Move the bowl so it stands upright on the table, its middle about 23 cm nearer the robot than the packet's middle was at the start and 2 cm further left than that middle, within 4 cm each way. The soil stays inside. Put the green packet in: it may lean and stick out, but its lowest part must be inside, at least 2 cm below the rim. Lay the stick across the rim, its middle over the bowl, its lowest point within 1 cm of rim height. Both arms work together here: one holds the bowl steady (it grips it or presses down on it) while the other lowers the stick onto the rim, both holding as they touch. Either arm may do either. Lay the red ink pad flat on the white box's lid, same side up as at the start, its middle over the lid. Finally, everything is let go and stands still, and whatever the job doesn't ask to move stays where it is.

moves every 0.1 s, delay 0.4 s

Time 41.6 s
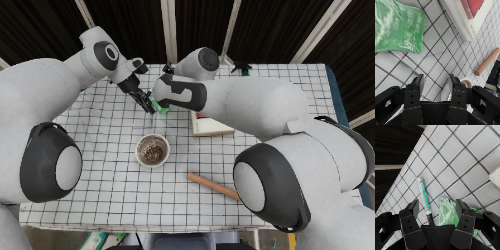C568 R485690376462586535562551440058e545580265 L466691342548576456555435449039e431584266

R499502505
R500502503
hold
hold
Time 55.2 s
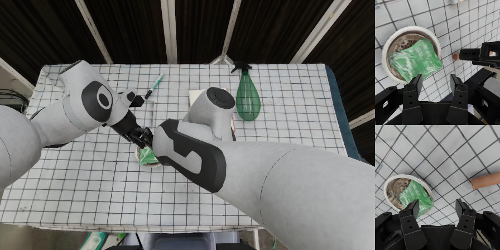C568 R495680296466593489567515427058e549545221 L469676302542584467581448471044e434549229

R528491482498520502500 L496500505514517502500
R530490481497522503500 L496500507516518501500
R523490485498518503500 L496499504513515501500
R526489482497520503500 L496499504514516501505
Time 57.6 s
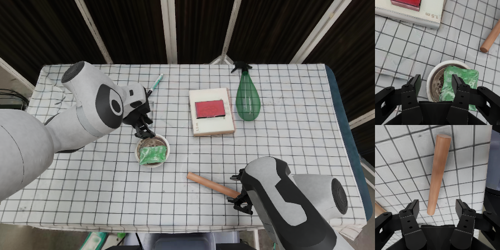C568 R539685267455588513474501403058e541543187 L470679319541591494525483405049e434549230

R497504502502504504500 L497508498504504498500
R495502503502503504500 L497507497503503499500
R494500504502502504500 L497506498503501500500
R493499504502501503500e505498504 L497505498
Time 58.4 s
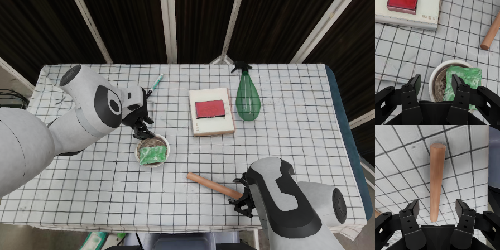C568 R541689266455588516467500406058e534544191 L470680319544590495518486403049e434550231

R498499503e506498503 L499501498
R499499502
R499499502 L500498500
R499499502e506498503 L500498500
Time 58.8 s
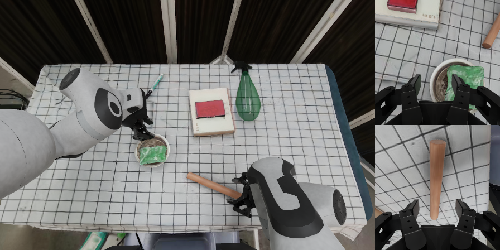C568 R540688266453587517466500406058e534544191 L470681319544590496518488402049e434550231

R499499502e506498503 L500498500
R499499502e506498503 L500498500
R499499502e506498503 L500498500
R499499502e506498503 L500498500
Re506498503 L500498500
Re506498502 L500498500
Re507498502 L500498500
Re507498502 L500498500
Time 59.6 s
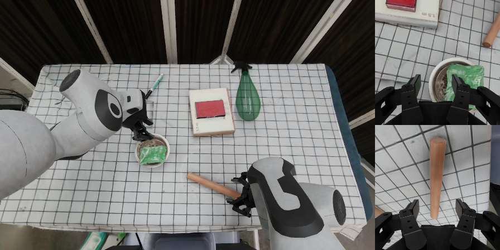C568 R540688267453586518466501406058e534544191 L470682318544590497518488402049e434550231

Re507498502 L500498500
Re507498501 L500498500
Re507498501
Re506498501
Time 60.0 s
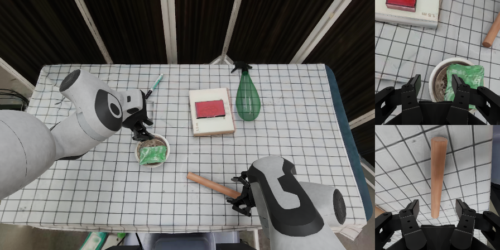C568 R540688267453586518466501406058e534544191 L470682319544590497518488402049e434550231

Re506498500
Re506498500
Re506498500
R501506500500503500500 L500506500502504496500
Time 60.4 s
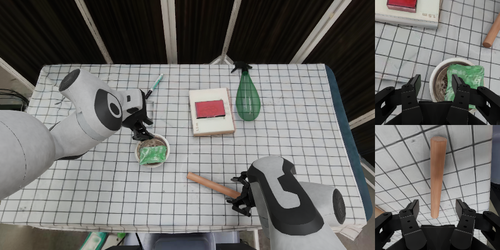C568 R540688267452586517466500406058e534544191 L470681319544590497518488402049e434550231

R501512500500506501500 L500511501505508493500
R502524500500505501500 L499517501506512490500
R502533498499503500500 L498522502507514489500
R501537498 L499523502504510491500
R498537500497501502500 L501521504502506495500
R497532502498501502500 L503520505500503497500
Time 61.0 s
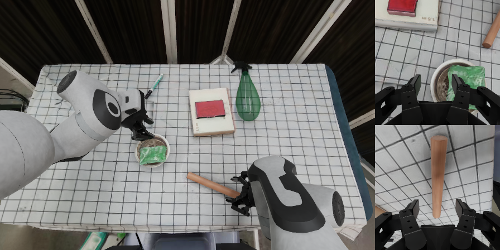C568 R540689268452586520463502407058e536544194 L470681319547588499513491401049e433550231

R497527503 L505519506
R498519502 L505521508
R500513502 L504524509
R502508502 L503525510
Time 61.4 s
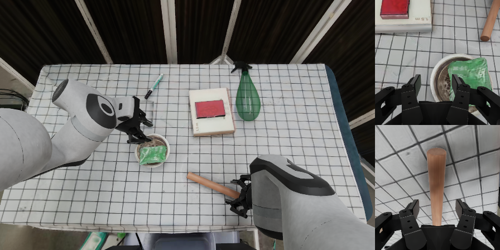C568 R541698266453586521462502408058e547542209 L468686318553584498504496400049e431551234

R505505502 L502523511
R506502501 L502521511
R506501500 L502519511
R506501500 L503518511
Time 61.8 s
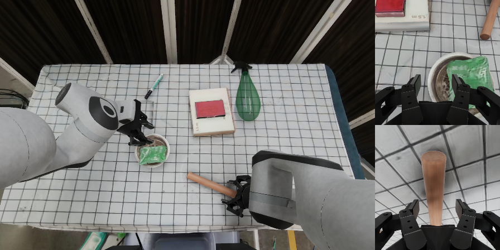C568 R539704267451585520462500408058e560545221 L469689317554584497503495400049e431553236

R506501500 L503516510
R505501500 L503516510
R503501500 L503517510
L502515510
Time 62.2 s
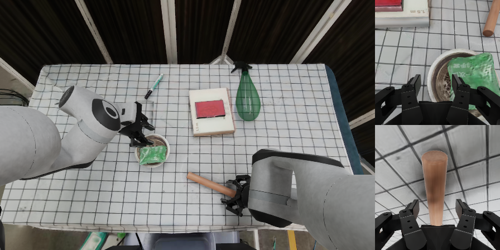C568 R539705267451585520462500408058e562545223 L469693317554584497503495400049e431554239

L502513510
R498500500 L502511510
R498500500 L502510510
L502510510
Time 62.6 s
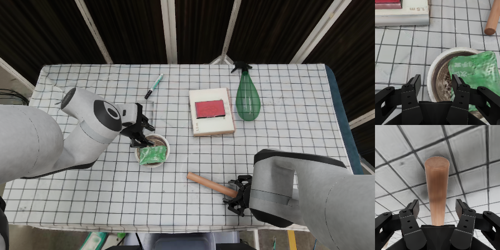C568 R540705267453586521461501408058e562545223 L469695317554584497503495400049e430555240

L502509509
L502508506
L501504504
hold
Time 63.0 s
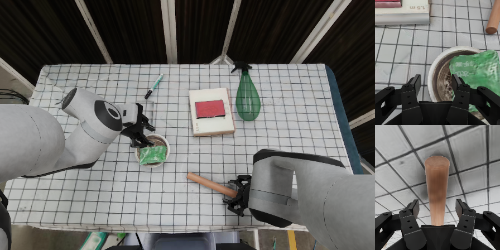C568 R540705267453586520462501408058e562545223 L469696318554584497503495400049e430556242

L500498500
L500496499
L499497498
L499497497
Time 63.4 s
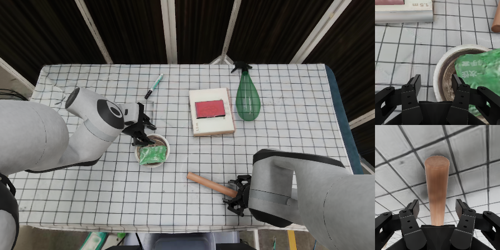C568 R540705267453586521462501408058e562545223 L470699320555584497502495400049e430558244

L499497497
L499497497
L499497497
L499497497
L499497497
L499498497
L499499496
L499499496
L499500496
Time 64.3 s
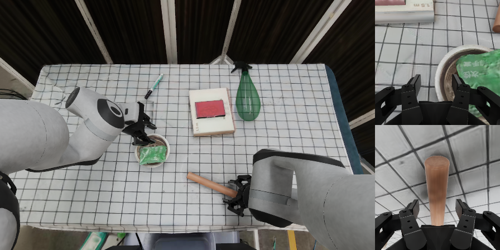C568 R540705267453586520461501408058e562545223 L470698320555583498502496400049e430559245

L500500498
hold
hold
hold
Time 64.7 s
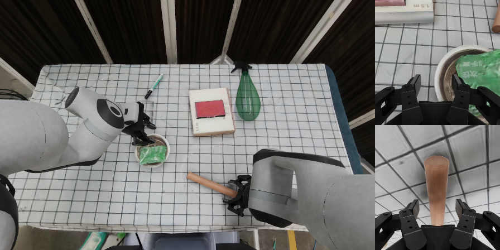C568 R540705267453586520461501408058e562545223 L470698320555584498502496400049e430558244

hold
R500500500499499500460 L500500501500500500460
R500500499499499500460 L500500501500500500460
R500500499500499500460 L500500501500500500460
R500500499500499500460 L500500501500500500468
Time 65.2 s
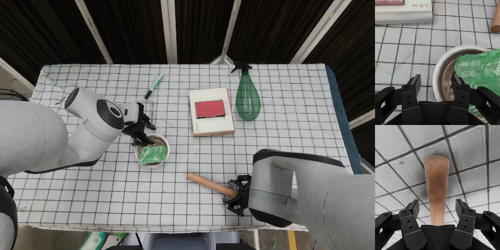C568 R540705267453586521461501408058e562545223 L470698319555584498502496400049e430558244

R500500499500499500472 L500500501500500500483
R500500499500499500474 L500500500500500500488
R500500499500499500474 L500500500500500500488
R500500499500499500474 L500500500500500500488
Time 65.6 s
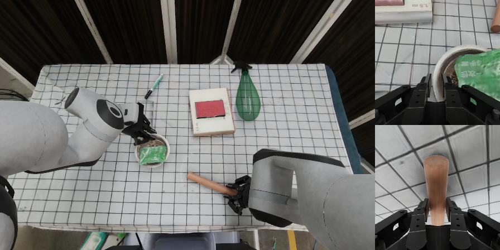C568 R540705267453586521461500408026e562545223 L470698319555584498502496400014e430558244

hold
hold
hold
hold
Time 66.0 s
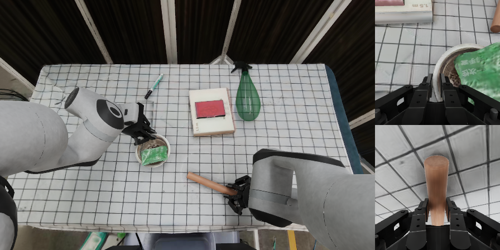C568 R540705267453586520461500408026e562545223 L470698319555584498502496400012e430558244

R498490500
R495480502
R493466504
R494453506502500498490
R499452504503499496490
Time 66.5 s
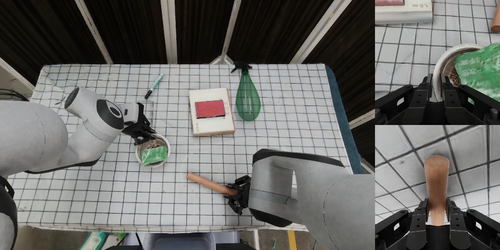C568 R540705267453586520462500408026e561545222 L470698319555584498502496400012e430558244

R497451505503494494490
R493452508504489494490
R492458509503489495490
R485468517503488497490
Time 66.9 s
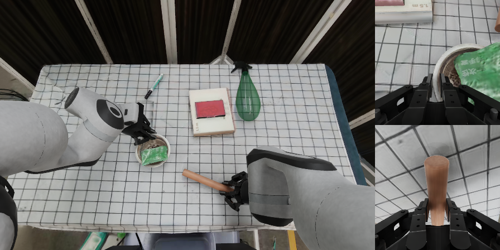C568 R535699270448584517462495407026e554543215 L470698319555584498502496400012e430558244

R479476525503487498490
R477483528503487500490
R472489532502486501490
R468495535500486502490
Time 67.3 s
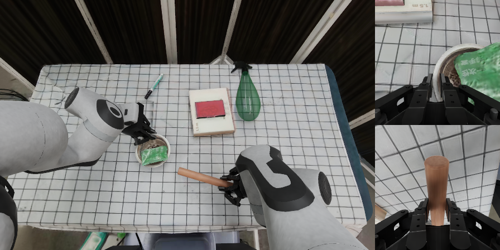C568 R533688273450586512473498404026e538543199 L470698319555584498502496400012e430558244

R470499533499487503490
R468502537499487504490
R467503540500487504490
R470503537500488504490
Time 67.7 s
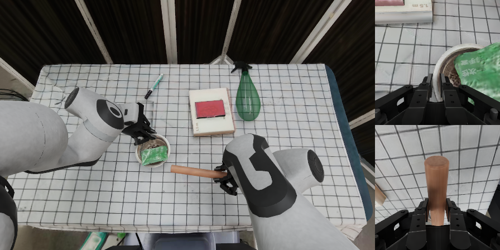C568 R527683280452587507487501401026e537543198 L470698319555584498502496400012e430558244

R466503537500489505490
R463503536499489505490
R465502532499491504490
R459503529499495504490
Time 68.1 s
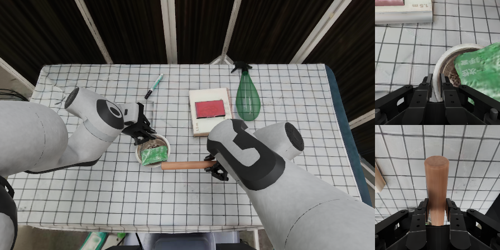C568 R518683290452588498505501400026e547543211 L470698319555584498502496400012e430558244

R455505526499498503490
R458505520
R455507513
R456507508
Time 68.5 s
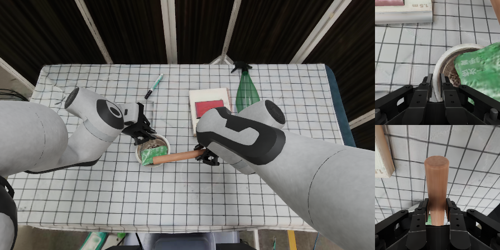C568 R510683298451587493515500401026e558545223 L470698319555584498502496400012e430558244

R460507505
R465507504
R471506505
R476505505
